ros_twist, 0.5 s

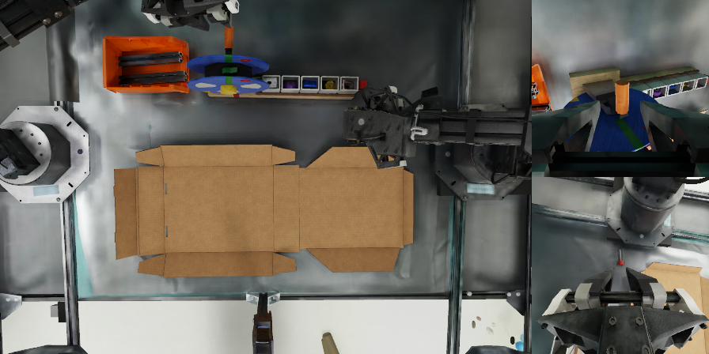R 47 -281 67, 2 -64 -77, -99 -11 7, 25. L 220 83 186, -11 -37 -92, -3 -93 38, 37. Camera -22 5 864, -3 -1 -100, 0 -100 1

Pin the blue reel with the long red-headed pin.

right_twist: {linear: {x: -0.003, y: -0.002, z: -0.032}, angular: {x: -0.06, y: -0.01, z: -0.01}}
right_gripper: {position: 0.026}
left_twist: {linear: {x: 0.000, y: 0.000, z: 0.000}, angular: {x: 0.00, y: 0.00, z: 0.00}}
left_gripper: {position: 0.038}
